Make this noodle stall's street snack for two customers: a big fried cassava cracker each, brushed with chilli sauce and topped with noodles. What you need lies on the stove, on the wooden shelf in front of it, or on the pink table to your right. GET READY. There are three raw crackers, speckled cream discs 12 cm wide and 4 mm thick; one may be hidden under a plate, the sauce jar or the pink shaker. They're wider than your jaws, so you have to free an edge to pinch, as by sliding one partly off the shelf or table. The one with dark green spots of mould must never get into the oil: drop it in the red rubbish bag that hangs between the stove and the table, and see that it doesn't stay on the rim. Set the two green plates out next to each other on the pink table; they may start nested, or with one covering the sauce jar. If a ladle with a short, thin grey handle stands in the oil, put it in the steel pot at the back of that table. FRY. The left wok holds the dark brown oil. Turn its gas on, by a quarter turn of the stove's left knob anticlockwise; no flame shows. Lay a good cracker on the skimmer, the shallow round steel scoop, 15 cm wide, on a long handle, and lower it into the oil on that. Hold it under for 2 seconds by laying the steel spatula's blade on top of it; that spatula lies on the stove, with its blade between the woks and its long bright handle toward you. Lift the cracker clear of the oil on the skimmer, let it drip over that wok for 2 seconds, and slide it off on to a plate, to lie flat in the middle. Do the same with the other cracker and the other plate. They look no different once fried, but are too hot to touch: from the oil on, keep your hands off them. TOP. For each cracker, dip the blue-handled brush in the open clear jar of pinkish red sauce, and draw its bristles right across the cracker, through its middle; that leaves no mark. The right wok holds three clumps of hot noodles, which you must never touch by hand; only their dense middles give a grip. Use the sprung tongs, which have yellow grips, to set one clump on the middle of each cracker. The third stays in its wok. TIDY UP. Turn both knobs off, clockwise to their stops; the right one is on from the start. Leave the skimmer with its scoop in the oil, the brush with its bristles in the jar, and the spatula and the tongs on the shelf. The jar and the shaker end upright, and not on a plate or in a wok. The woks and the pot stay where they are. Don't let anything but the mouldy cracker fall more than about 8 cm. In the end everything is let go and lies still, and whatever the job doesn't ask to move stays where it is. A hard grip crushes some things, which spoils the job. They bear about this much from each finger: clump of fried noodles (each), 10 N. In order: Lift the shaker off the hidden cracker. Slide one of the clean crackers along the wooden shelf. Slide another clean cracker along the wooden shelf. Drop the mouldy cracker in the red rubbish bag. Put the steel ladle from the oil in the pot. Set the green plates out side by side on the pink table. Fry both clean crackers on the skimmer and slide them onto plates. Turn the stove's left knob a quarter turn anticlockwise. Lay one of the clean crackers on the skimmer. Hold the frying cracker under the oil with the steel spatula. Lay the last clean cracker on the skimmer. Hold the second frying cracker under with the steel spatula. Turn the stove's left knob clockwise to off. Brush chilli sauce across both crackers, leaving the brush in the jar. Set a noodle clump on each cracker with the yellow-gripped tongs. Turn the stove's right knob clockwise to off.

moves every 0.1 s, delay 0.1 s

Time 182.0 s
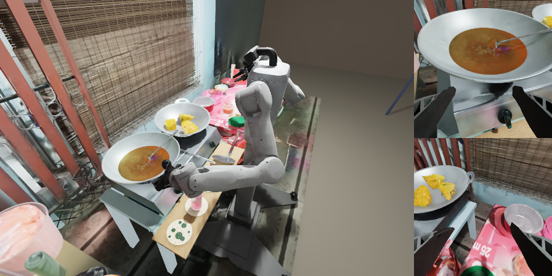C539 R548634588419559504504499600082e640638531 L451667387444561556568496573083e560642376

hold
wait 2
L502515493496500496500e499496495
L510551474486501485500e495483483
L526587449473503474500e489469470
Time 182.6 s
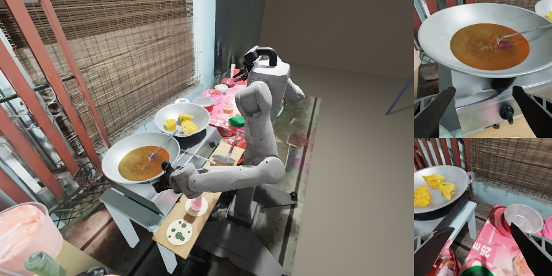C539 R548634588419559504504499600082e640638531 L451672384447567552568496573083e560639374

L543597426465505468500e484460466
L552580418465507470500e482461471
L541547437475506479500e486473481
L520518472489503491500e493488492
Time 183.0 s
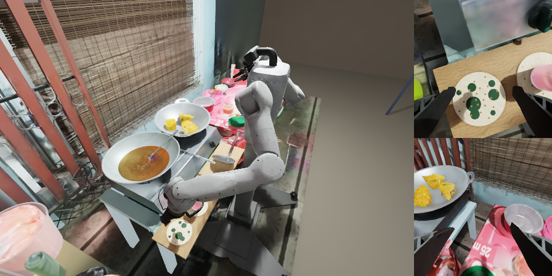C539 R548634588419559504504499600082e640638531 L467705357483597518572500570083e555627363

L505504494498501498500
hold
hold
hold
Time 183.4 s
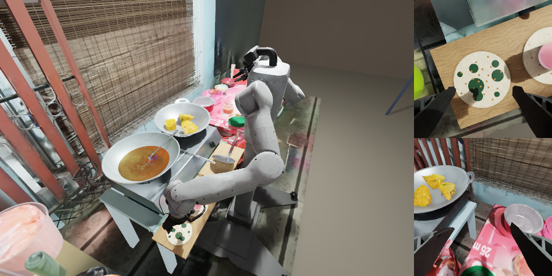C539 R548634588419559504504499600082e640638531 L470707352487598513573501569083e553625362

hold
L497504504500500499487
L493507508500500500487
L490508509500500500493
L491508509
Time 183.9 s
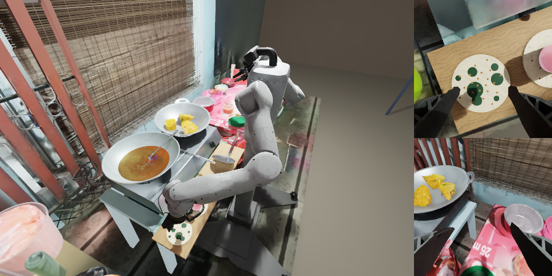C539 R548634588419559504504499600082e640638531 L469709354488598513573500568071e552625362

L490507509
L492505507
L492505507500500501483
L491507507500499501483
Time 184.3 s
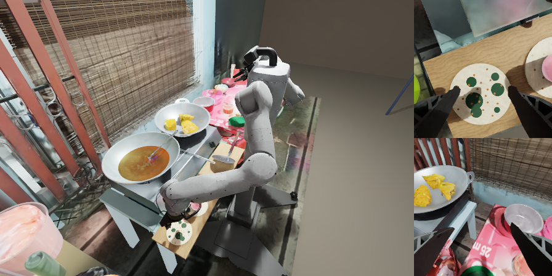C539 R548634588419559504504499600082e640638531 L466712358488598513573500568067e549627363

L491508509500499500490e491501501
L491508509e490501501
L490507509
L490508509
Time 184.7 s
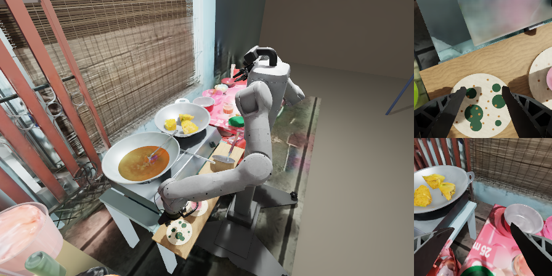C539 R548634588419559504504499600082e640638531 L463715361488598513573499569054e546628363

L490507509
L493504505
L495507503
L496511502
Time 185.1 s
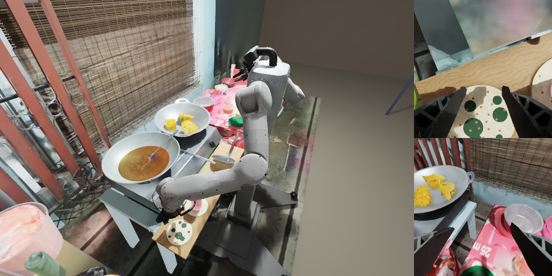C539 R548634588419559504504499600082e640638531 L460718364488598513573499569054e543630365

L497514504
L497512503
L498510502
L498508501
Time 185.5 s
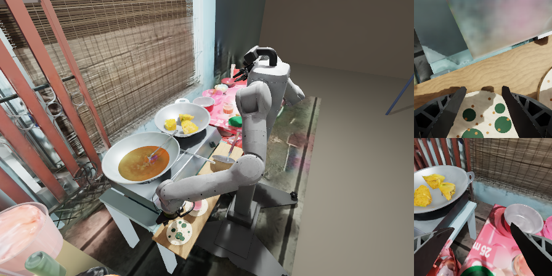C539 R548634588419559504504499600082e640638531 L459723365488598513573500569054e541632366

L499508500
L499507500
L504504496
L507501492
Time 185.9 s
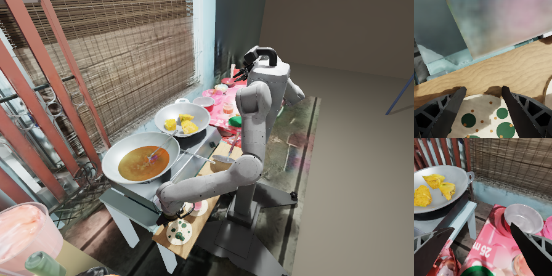C539 R548634588419559504504499600082e640638531 L459725365488598513573500569054e540633367

L510501489
L511501489
L511501488
L511501489
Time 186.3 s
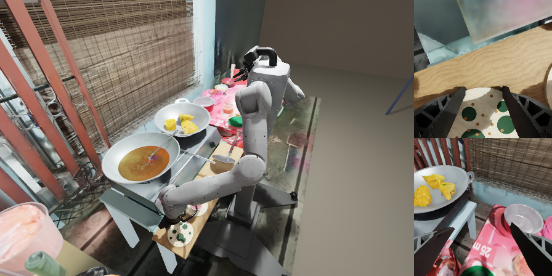C539 R548634588419559504504499600082e640638531 L462725361488598513573500569054e543632366

L512501489
L512501488
L512501488
L511501489
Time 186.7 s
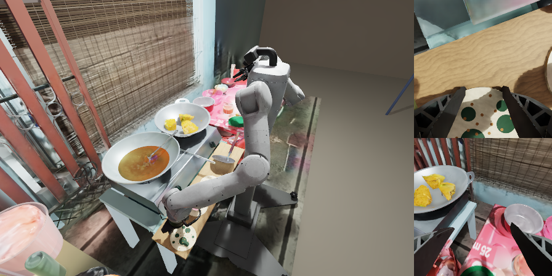C539 R548634588419559504504499600082e640638531 L466725357488598513573500569054e545631365

L508501493
L507501493
L508500492
L508500492
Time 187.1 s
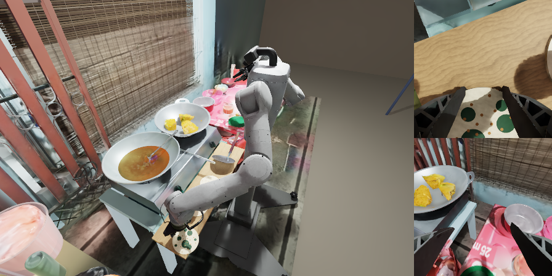C539 R548634588419559504504499600082e640638531 L469725354488598513573500569054e547630365

L507501493
L507501494
L505500495
L502495499
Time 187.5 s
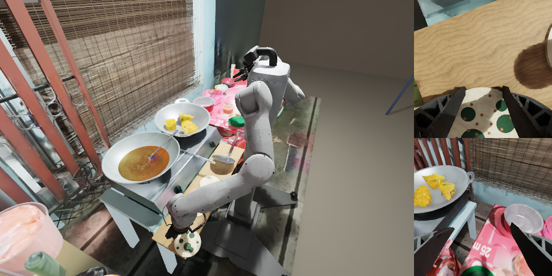C539 R548634588419559504504499600082e640638531 L471725351488598513573500569054e549629364

L499489501
L497487502
L497487502
L497486503
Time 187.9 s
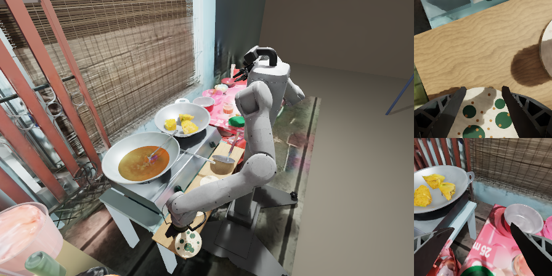C539 R548634588419559504504499600082e640638531 L471722352488598513572500569054e550628363

L497487502
L498493501
L500498500
hold
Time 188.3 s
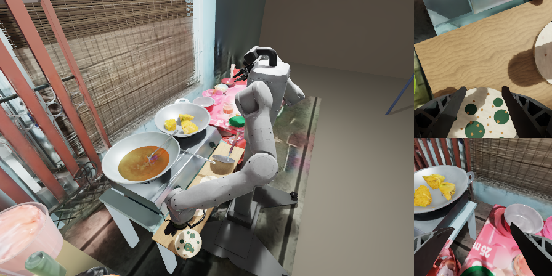C539 R548634588419559504504499600082e640638531 L471718352488598513573500569054e551627363

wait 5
L504500505503501501500e505500500
L514499515510502504500e519499501
L526494522516503509500e535497502
L532487519518502512500e545494503
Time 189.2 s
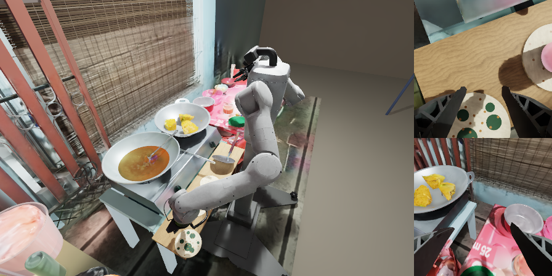C539 R548634588419559504504499600082e640638531 L473717357483596523575497567054e555626363

L531482511514500512500e543491504
L521485503508499508500e530492503
L511493499503500503500e512496501
L503498499
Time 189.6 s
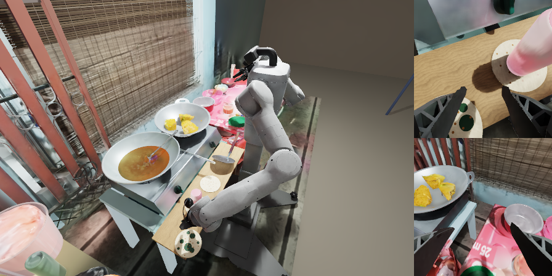C539 R548634588419559504504499600082e640638531 L482711362470587539576496565054e569624364

hold
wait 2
L505499507503500502500e507500503
L516494523509500507500e525499509
L528485536514498512500e544497518
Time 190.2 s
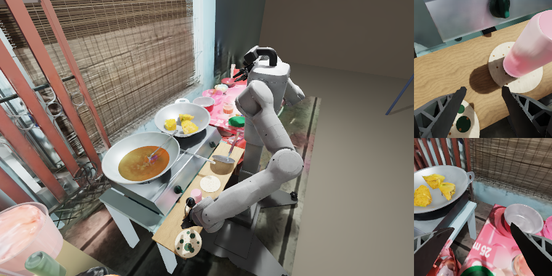C539 R548634588419559504504499600082e640638531 L484709365467584543576497564054e573623366

L534475538515495515500e554492525
L531470531513494514500e551489527
L522476518508495510500e534490520
L509490505503498504500e515495509
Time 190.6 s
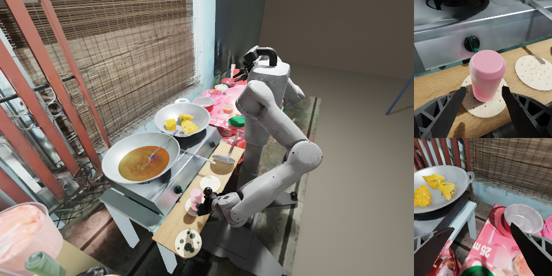C539 R548634588419559504504499600082e640638531 L494699379449566556574499568054e589621374

L502498500
hold
hold
hold
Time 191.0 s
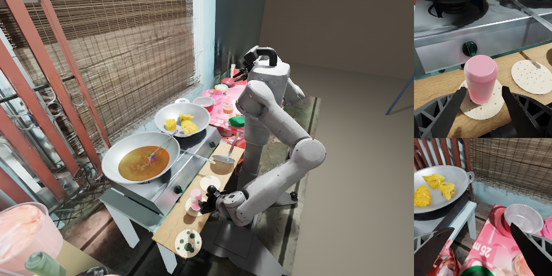C539 R548634588419559504504499600082e640638531 L495698380448564556573500568054e592620376

L497504503500499500515
L494508507500499500515
L493510510500500500509
L492509510500500500511
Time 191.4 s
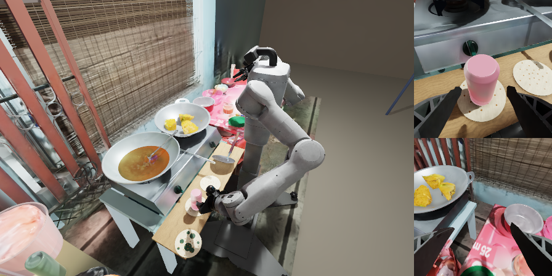C539 R548634588419559504504499600082e640638531 L494700381447564555572500569068e592621376

L492509509500500500510
L492510510500500500506
L492510509
L494508508
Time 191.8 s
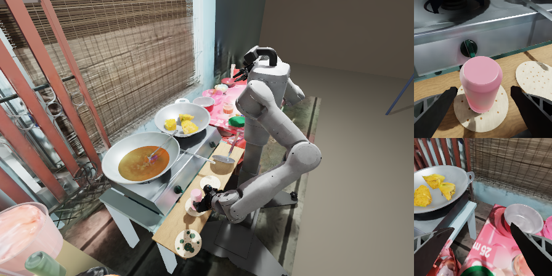C539 R548634588419559504504499600082e640638531 L491703385447564555572500569078e590624376

L494507506
L495508506
L495507506
L496506504
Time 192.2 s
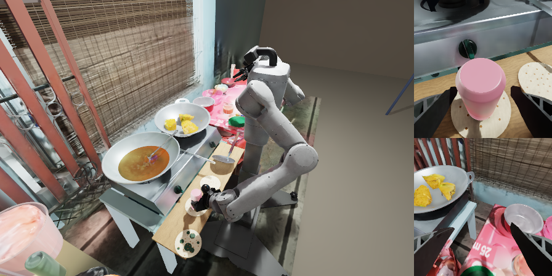C539 R548634588419559504504499600082e640638531 L489706387447564555572500569078e588626377

L496505503
L497505504
L498504503500500500466
L500502501500500500466
